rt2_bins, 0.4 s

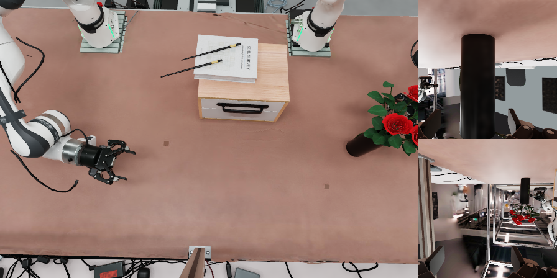R 697 -240 206, 22 97 0, -97 22 1, 89. L 492 749 135, 62 -77 -16, 78 63 0, 89. Camera 880 23 1045, -32 0 -95, -1 100 1

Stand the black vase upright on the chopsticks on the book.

0 128 128 128 128 128 128 0 149 102 121 128 128 128 0
